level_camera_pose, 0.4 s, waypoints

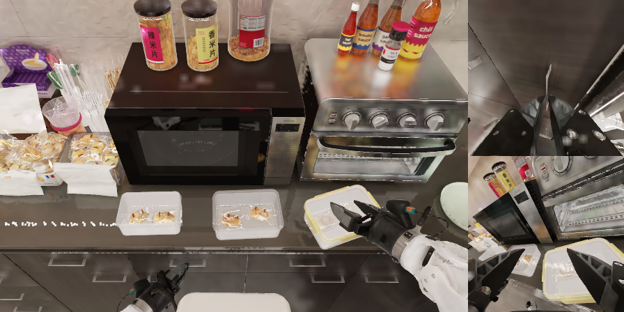R 283 678 441, -47 34 81, 86 40 32, 76. L -132 965 402, 55 22 80, 0 -97 26, 3. Camera 854, 1 75 66, 100 -1 0
R571669360453534581586540532076 L467741350555522580500403526003

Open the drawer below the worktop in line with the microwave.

L467741339555522580500403526000
